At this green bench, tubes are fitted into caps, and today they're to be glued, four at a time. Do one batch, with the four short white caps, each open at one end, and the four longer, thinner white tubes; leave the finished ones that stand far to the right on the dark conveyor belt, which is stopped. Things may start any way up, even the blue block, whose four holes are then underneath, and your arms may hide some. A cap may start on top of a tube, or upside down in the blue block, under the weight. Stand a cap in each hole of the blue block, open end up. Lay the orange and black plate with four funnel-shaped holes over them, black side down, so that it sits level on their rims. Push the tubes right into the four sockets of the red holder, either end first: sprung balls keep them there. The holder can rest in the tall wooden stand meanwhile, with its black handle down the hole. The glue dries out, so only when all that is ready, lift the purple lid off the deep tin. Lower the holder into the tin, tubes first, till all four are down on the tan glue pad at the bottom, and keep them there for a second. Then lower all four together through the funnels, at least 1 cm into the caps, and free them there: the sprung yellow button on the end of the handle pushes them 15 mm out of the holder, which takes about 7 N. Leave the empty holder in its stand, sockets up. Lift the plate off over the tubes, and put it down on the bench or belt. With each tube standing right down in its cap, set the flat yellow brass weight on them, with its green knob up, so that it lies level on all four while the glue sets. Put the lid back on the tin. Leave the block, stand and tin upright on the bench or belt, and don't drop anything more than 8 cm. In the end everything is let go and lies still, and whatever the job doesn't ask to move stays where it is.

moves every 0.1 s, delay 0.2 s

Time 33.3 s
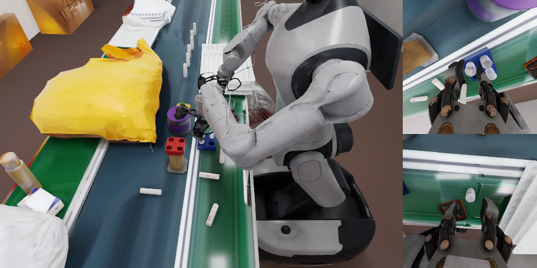C547 R519713511475597501500499600053e586626564 L500713447482597513552498585025e531639364

L508504497508501512490
L508505497507501510490
L508506496506500508490e525519484
L506508497504500505490e522518491
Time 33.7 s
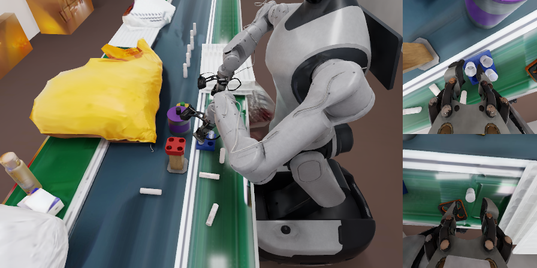C547 R519713511475597501500499600053e586626564 L501714446465590524553498585025e538644355

L506511499502500502490
L503509500
L502507500
L501504500
